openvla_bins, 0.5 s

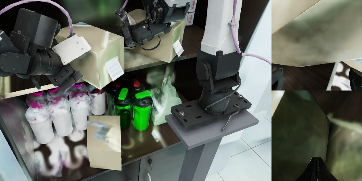R -78 -152 722, -88 30 36, 36 -8 93, 0. L -193 -76 624, 16 -9 98, 60 80 -3, 85. Camera 830, 3 -79 -61

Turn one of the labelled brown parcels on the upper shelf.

118 141 109 117 116 125 0 148 107 131 140 142 124 240
